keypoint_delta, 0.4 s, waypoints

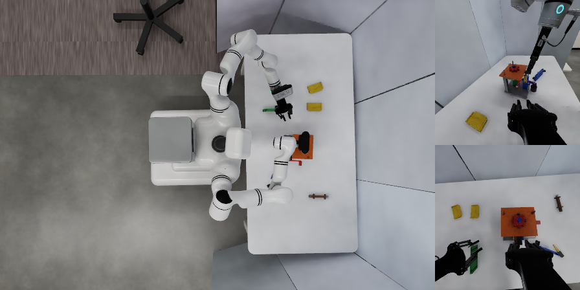R 362 1863 51, 27 96 -1, -3 0 -100, 24. L 359 1905 197, 39 53 -75, -91 10 -39, 16. Camera 2007, 0 100 3, 100 0 0

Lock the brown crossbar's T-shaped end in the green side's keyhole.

R510495425538486496538486505 L512471507480554545473540518
